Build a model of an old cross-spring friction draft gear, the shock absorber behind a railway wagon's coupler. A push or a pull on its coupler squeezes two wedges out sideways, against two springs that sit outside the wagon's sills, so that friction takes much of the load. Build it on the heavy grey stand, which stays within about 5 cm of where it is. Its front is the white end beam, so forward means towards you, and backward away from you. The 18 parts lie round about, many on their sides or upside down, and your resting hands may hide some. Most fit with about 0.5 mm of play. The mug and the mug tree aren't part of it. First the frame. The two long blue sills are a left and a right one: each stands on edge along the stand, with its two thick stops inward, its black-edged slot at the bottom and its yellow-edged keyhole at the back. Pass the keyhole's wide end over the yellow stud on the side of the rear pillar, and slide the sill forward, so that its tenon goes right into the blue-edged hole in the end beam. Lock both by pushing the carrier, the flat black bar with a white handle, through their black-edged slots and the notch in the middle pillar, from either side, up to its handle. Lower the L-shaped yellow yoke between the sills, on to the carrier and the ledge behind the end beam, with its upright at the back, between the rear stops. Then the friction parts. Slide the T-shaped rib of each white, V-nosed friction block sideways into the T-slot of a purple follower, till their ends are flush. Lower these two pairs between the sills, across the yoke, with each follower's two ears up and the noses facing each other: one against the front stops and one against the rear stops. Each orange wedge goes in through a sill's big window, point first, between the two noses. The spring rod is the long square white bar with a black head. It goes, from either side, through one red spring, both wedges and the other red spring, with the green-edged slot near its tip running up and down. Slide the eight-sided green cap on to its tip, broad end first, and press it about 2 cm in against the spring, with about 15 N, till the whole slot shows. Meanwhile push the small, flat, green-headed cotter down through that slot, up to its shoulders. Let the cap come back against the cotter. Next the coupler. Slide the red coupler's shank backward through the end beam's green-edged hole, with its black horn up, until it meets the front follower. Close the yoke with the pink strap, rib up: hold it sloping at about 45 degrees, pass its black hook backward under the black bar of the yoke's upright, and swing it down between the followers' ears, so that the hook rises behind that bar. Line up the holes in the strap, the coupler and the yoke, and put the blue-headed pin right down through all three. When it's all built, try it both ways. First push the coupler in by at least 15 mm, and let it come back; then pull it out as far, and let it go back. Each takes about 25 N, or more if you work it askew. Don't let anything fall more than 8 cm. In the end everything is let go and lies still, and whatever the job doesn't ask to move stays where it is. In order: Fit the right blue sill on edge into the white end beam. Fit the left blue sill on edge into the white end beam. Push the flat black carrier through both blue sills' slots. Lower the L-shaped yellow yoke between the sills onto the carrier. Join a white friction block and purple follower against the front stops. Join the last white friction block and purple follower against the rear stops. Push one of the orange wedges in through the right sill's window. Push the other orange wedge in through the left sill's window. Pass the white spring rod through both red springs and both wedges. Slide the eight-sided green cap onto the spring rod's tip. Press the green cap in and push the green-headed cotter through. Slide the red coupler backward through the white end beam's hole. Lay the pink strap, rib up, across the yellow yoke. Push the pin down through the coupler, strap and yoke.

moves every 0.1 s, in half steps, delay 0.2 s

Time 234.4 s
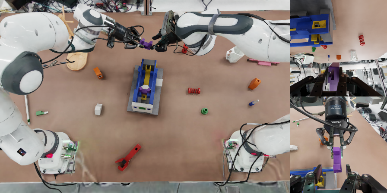C570 R506688397429568518520496598052e616594304 L496696401584552485520496598022e399603314

R480512514504498500490
R480512514504498500494
R483512513504498500489
R488510510503498499494
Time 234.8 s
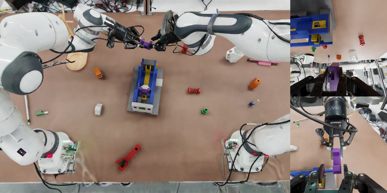C570 R505688397429568518520495598041e615594305 L496696401584552485520496598022e399603314

R495506507503498499462
R500500504503500499467
R504496501501500498469
R505494498501500498482
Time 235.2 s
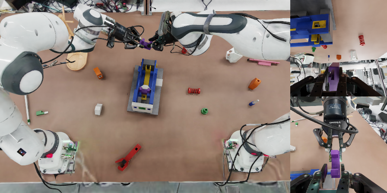C570 R502690399429568518519494598025e614596307 L496696401584552485520496598022e399603314

R505494498501500498482
R505494498500500500482
R505496498
R505496498
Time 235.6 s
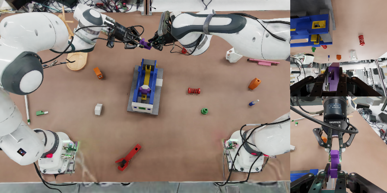C570 R502690399429568518519493598018e614596308 L496696401584552485520495598022e399603314

R505496498
R505496498
R505496498
R505496498
R505496498
R505496498
R505496498
R505496498
R505498498
R505498498
R503498497
hold
L497502501
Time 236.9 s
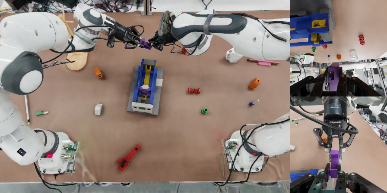C570 R502690399429568519519493598018e614595307 L496695401584552485521495598022e399603314

L496502500
L495502502
L497504503500498500516
L496506505498498499516
L480496508498498499516
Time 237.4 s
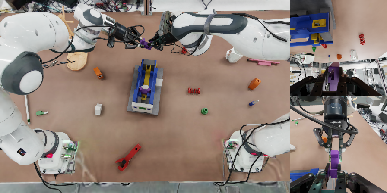C570 R503690398429568518518493598018e614595307 L497695400584552484521495598022e399603314

L466486511500498500510
R494506493 L446468514
R492510493 L429452512
R491510495 L398450488510512508500
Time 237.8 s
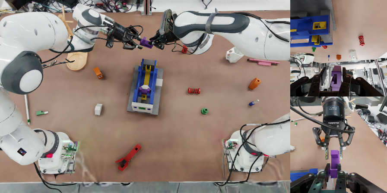C570 R504688399429567519519493598018e615595306 L494696402584551485520496598038e398603314

R491508497 L373454462520520516500
R490506498 L369486416533534525533
R491504501 L378516379543544528533
R492504504 L392540352548554532532
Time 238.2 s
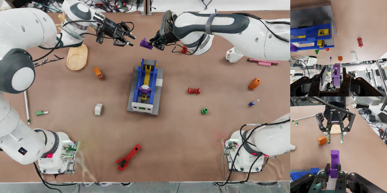C570 R504689398429568518519493598018e615595306 L478692401580558483527491596038e392598310

R495504507 L401554346551560536521
R497504508 L409556354550566538510
R497502508 L413552359550572538500
R497500508 L416550369545576534500
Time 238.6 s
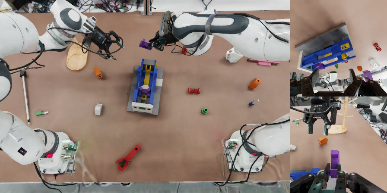C570 R503689398429568518518494598018e615595306 L463699383565573476553480583070e385592301

R497498508 L416548373543578533500
R497496508 L414550375538580531500
R497498508 L414552375533582531500
R498498506 L412552370528582529500
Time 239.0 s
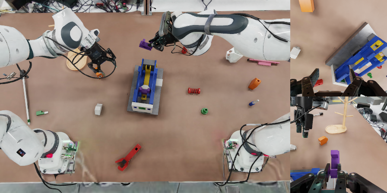C570 R503690398429568518519494598018e614595307 L450709363539588471583480552070e379589290

L410554367524582528500
L419554379518570521500
L427552392515560516500
L449552424511542510500
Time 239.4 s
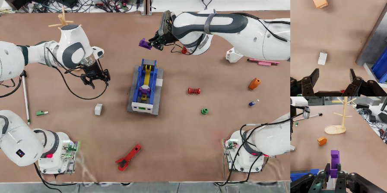C570 R503690399429568518519494598017e614595307 L436719343510594469599493512070e375587283

L466550447511530506500
L486544474510520502500
L497538490511514500500
L504524501509510499500
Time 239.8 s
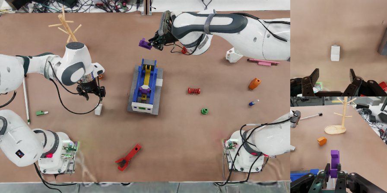C570 R503690399429568518519494598017e614595307 L427728329498595469600500492070e373587278

L507514509509508499500
L509506512507506498500
L510502514507506498500
L510502514507506498500
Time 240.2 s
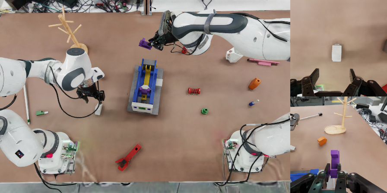C570 R503690399429567518519494598017e614595307 L426731327497596471599500490070e373587279

L510502514507506498500
L509502512506504500500
L504502506
L503502503
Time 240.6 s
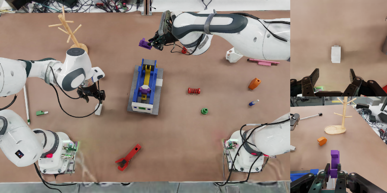C570 R503690399429567518519494598017e614595307 L427731328497596472599499488070e373587279

hold
hold
hold
hold
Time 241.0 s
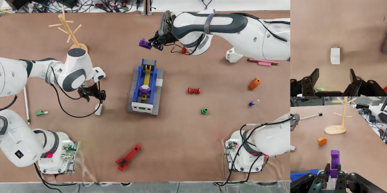C570 R503690399429567518519493598017e614595307 L427732329497596474599500487070e374587279

hold
L498530499
L497560497497500501500
L495578490
L495586479
L500574477
L505560476495500496500
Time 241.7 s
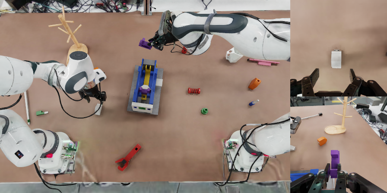C570 R503690399429567518519493598017e614595307 L426738329495597475599502487070e378587283

L506544479496498494500
L507534481496498492500
L506528483498498493500
L504524484498500493500
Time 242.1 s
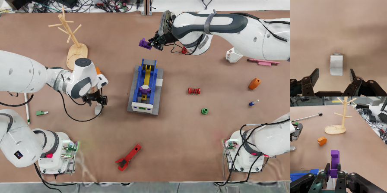C570 R503690399429567518519493598017e614595307 L426748327493596474599503487070e385589290

L504522484498500495500
L504520482496500494500
L504518484496498494500
L503516486498498493500
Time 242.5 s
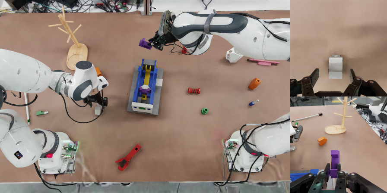C570 R503690399429568518519493598017e614595307 L426751326494596475599503486070e388590292

L504512489498498493495
L504508489498498495495
L504504489498498495489
L504502489498498495494
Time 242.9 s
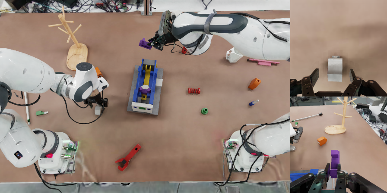C570 R503690399429568518519493598017e614595307 L426753325494596474599502487068e390591294

L503500491498498495489
L503500491498498495494
L503500492498498495489
L500498494500500496494
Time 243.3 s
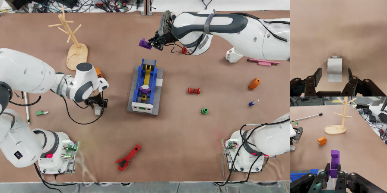C570 R503690399429568518519493598017e614595307 L426754325495596474599502487057e390591294

L500498496499500497460
L501498498500500500460
L503496499500500500460
L502496501500500500466
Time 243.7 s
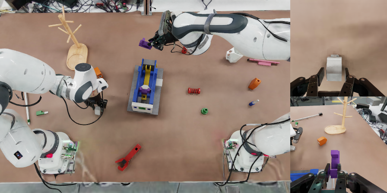C570 R503690399429568518519493598017e614595307 L426754324496596473599500487041e390591294

L502496501500500500468
L502496501500500500468
L502496501500500500468
hold
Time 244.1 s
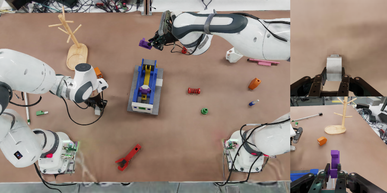C570 R503690399429568518519493598017e614595307 L426754324496596473599500487033e390591294

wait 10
R502490490493504502490 L498482499
R502478482485506505490 L498466499
R505466470473508509490 L500438500
R508456460465510513490 L500414504504502500490
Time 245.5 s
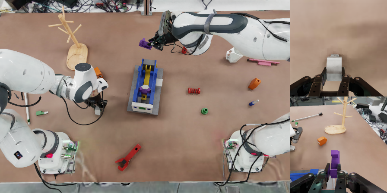C570 R503690399429568518519494598017e614595307 L426753324497596473599500487033e389591292

R513454447451514516490 L532396501513518494490
R515458435442518519490 L562384495521534489490
R516468423429520521490 L599392485533552486490
R515476418422522522490 L625404478539566487490
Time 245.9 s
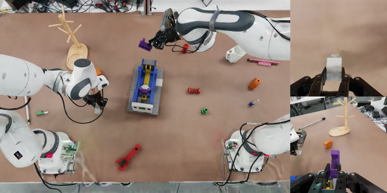C570 R503685393426566509523512596017e616594304 L430742324497597474598499482033e381588285

R516482423425520519490 L629416490544574491490
R515486431432520516490 L629422509546578491490
R511486440445516512490 L620424540546578496490
R507484447454514509490 L612424560548578498490
